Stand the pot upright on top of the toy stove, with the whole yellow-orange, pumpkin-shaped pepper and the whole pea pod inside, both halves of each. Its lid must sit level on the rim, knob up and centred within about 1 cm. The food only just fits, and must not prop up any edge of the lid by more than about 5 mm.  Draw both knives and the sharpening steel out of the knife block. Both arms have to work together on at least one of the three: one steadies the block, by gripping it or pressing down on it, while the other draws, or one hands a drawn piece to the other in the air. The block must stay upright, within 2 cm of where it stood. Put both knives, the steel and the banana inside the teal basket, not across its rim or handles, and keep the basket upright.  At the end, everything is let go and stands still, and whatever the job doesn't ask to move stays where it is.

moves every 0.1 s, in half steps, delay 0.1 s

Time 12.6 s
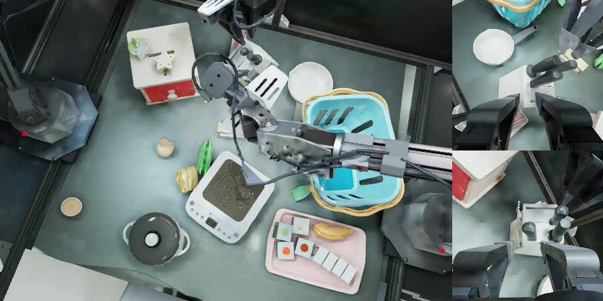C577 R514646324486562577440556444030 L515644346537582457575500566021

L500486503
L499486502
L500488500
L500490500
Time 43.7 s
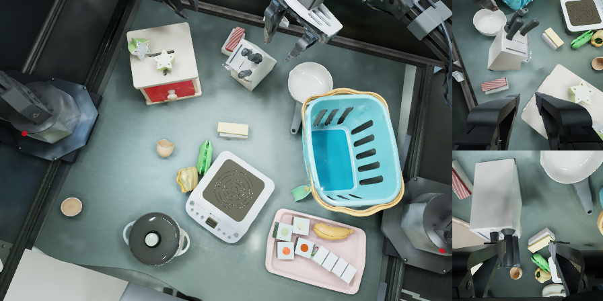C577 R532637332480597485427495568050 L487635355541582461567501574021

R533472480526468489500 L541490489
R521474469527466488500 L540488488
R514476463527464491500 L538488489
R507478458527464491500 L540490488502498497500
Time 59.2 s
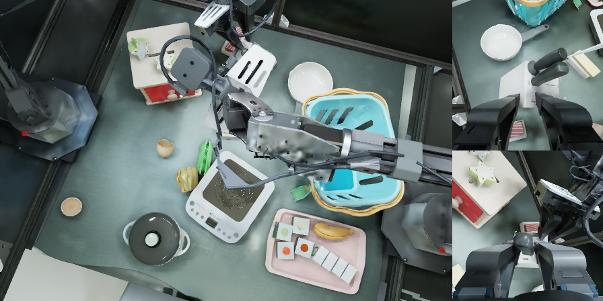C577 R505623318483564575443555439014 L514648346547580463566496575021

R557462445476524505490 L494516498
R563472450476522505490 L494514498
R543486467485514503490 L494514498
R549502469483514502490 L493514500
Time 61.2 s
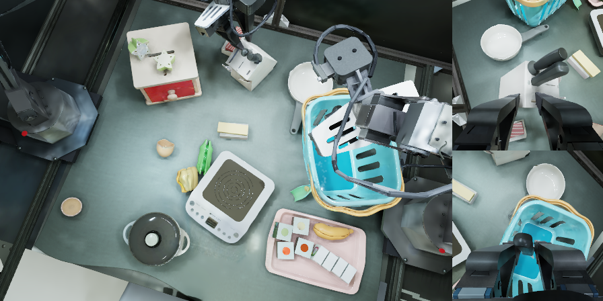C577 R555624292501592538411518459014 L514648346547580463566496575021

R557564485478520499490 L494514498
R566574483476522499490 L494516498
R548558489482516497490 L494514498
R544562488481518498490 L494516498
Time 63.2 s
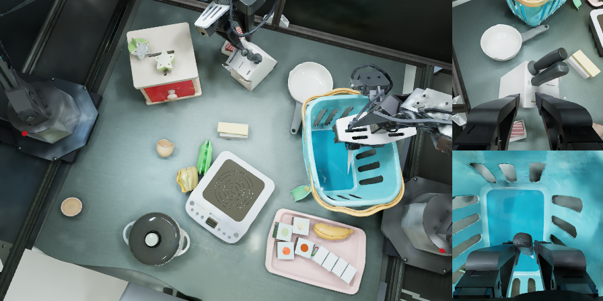C577 R575664290499600504400500491014 L514648346547580463566496575021

R512538501492502494490 L494514501
R512536501492502494490 L494514498
R512538501492504494490 L494516498
R512538501492504494490 L494514498
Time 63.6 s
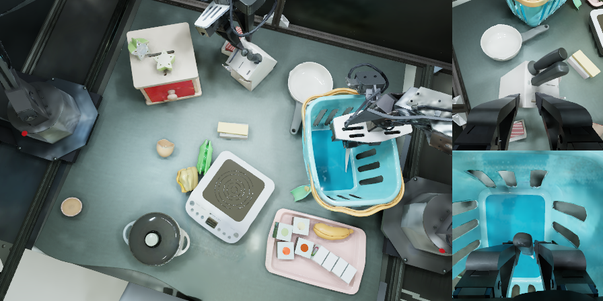C577 R575666292499600504400500492014 L514648346547580463566496575021

R511536498492502494490 L494514498
R512530494491502496490 L493514500
R512526491491502496490 L494514498
R513526490490502493490 L494514498
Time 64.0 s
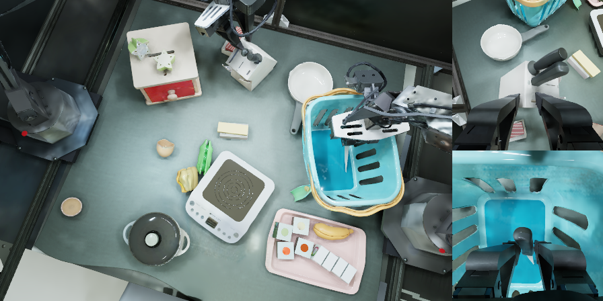C577 R575667293499600504400499491014 L514648346547580463566496575021

R514526488490504493490 L494514498
R514526488492504494490 L494514501
R512520491494502495490 L494514498
R508514493495502496490 L494514498
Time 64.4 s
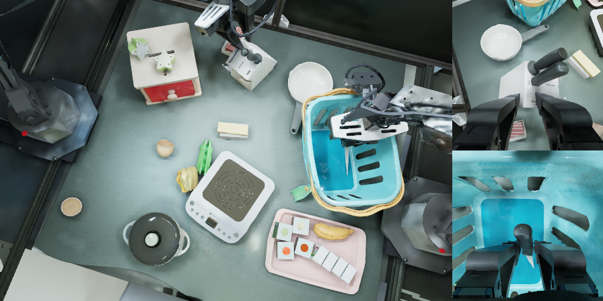C577 R576669293501600502400501492014 L514648346547580463566496575021

R505508494 L494512498
R504504495 L494514498
L493516500
L493514500
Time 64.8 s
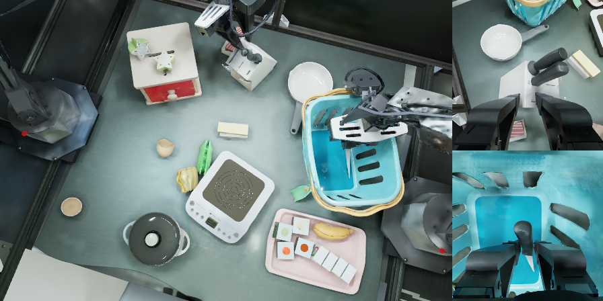C577 R577670292502600500400502492014 L514648346547580463566496575021

L494514501
L494514498
R499500502500500500519 L494514498
R499498502500500500519 L494514501
R499498502500500500514 L494514501
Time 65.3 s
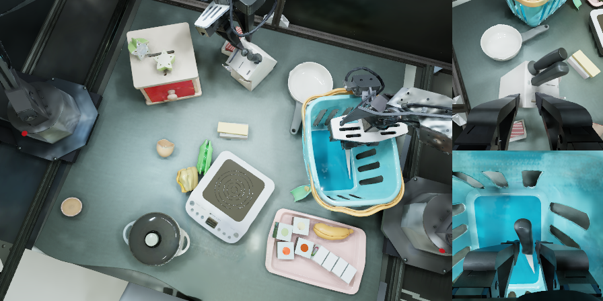C577 R577670292502600500400502493030 L514648346547580463566496575021

L494514501
L494514498
L494516498
L494514498
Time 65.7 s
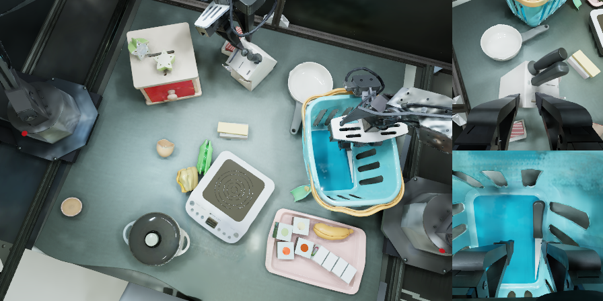C577 R577670292502600500400502493031 L514648346547580463566496575021

R499470502 L494514501
R499440502 L493514500
R492412507509494502500 L494514501
R486400509516486502500 L494514498
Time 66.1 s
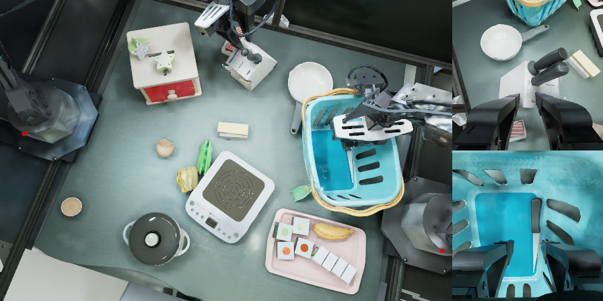C577 R577663292504600500400503492031 L514648346547580463566496575021

R469400517523478500500 L494514498
R451406521530472497500 L494514498
R435416529532468497500 L493514500
R427424533534466498500 L493514500
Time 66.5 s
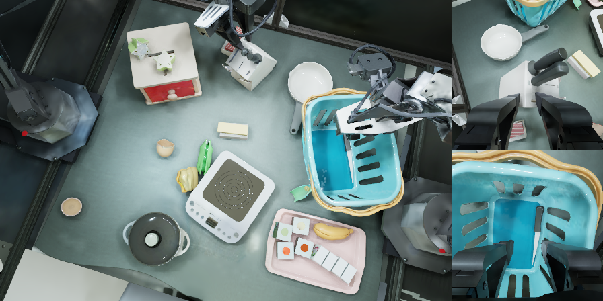C577 R570647296504598517403509476031 L514648346547580463566496575021

R425438536532468497500 L494514501
R424450537531472496500 L494514498
R439464531522480497500 L494516498
R439470531522478497500 L494514498
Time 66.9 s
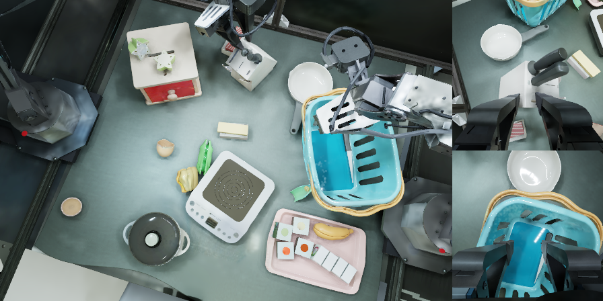C577 R559640302503595531408515464031 L514648346547580463566496575021

R432472536524476498500 L494514498
R439476531523478500500 L494514501
R435478533523476500500 L493514500
R428480538527474498500 L494514501
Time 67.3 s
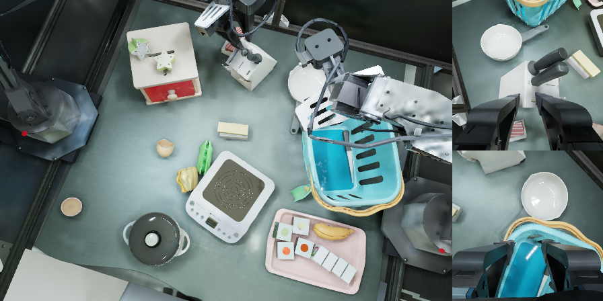C577 R549638309501590544414523454031 L514648346547580463566496575021

R434480530523478500500 L495514496
R433482535523476500500 L494514498
R428484541527474498500 L493516500
R438484535523478500500 L494514501
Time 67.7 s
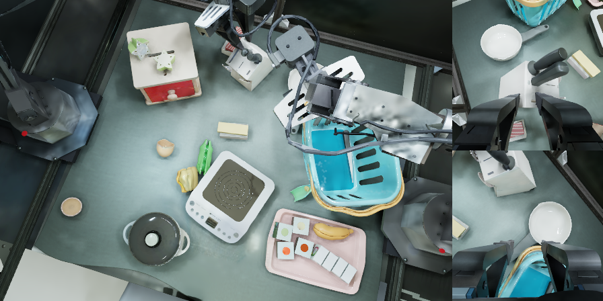C577 R539637315497584554420531448031 L514648346547580463566496575021

R436490537524476498500 L494514498
R433492545527472498500 L494514498
R445492536523476500500 L494514498
R448496536523474500500 L494514498
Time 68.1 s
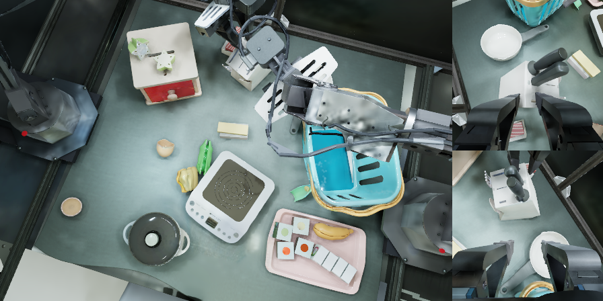C577 R529639323491576564430540442031 L514648346547580463566496575021

R446500542528470499500 L493514500
R450504545532468497500 L494514498
R460508542534468498500 L494514501
R474514538524476498500 L494514498
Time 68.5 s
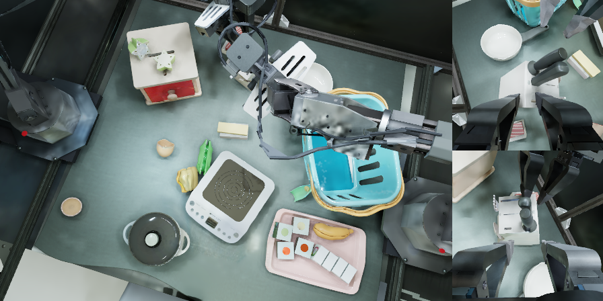C577 R522640329480566573440551438031 L514648346547580463566496575021

R485516533514484498500 L494514498
R493512532508494499500 L494514498
R497504523506498502500 L494514498
R498502516 L494514501
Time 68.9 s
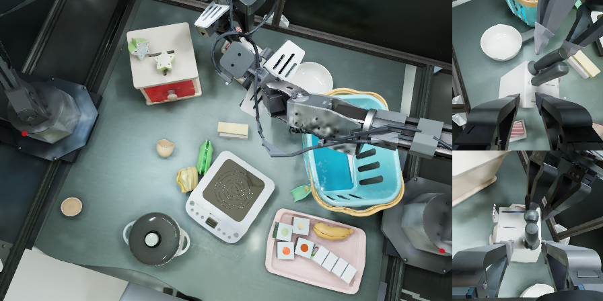C577 R519644335476561575446556437031 L514648346547580463566496575021

R495498516 L493514500
R498502516 L493512500
R497498518 L494514498
R495494519 L494514498
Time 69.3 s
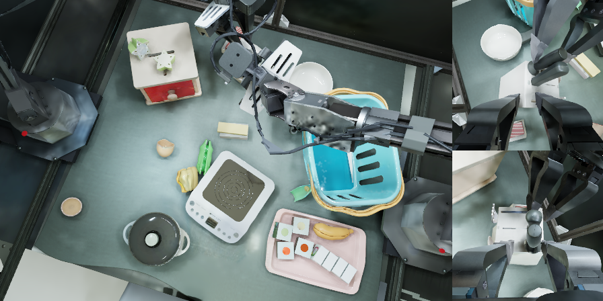C577 R519647336476562575446556437031 L514648346547580463566496575021

R493492520 L494514498
R493488515 L493514500
R494484511 L493514500
R494482505 L494514498
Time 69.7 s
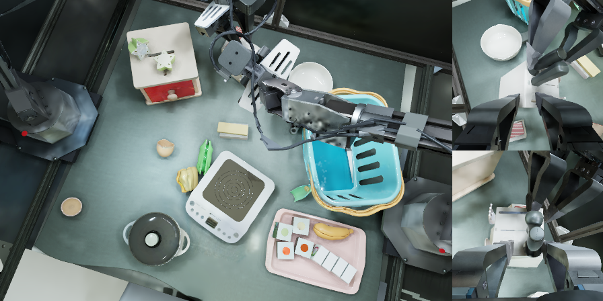C577 R519648338477562575446556437031 L514648346547580463566496575021

R497482508 L494514498
R496482505 L494514498
R496482505 L493514500
R496484505 L494514501
R498486503 L494516498
R500492503 L494512498
